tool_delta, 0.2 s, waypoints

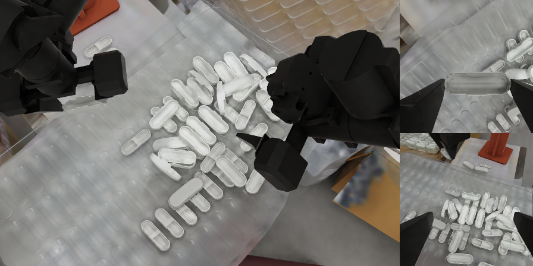R 68 552 224, -67 66 35, 46 -1 89, 86. L -201 666 282, 12 99 1, 98 -12 15, 67. Camera 829, -2 95 33, 100 2 0

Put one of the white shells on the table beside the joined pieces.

R500500500500500500501 L500501499499500500496
